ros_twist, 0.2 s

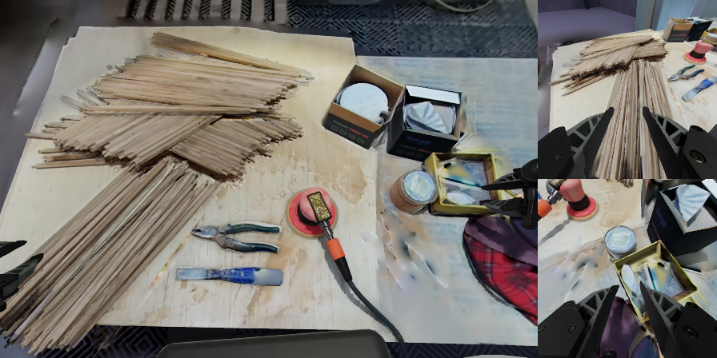R 328 -461 112, 28 42 -87, 84 -55 0, 39. L 261 428 149, 63 -44 -64, -57 -82 0, 50. Camera 102 -2 789, 39 -2 -92, -6 -100 0

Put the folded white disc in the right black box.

right_twist: {linear: {x: 0.004, y: -0.007, z: -0.006}, angular: {x: -0.01, y: 0.03, z: 0.17}}
right_gripper: {position: 0.036}
left_twist: {linear: {x: 0.000, y: 0.000, z: 0.000}, angular: {x: 0.00, y: 0.00, z: 0.00}}
left_gripper: {position: 0.050}
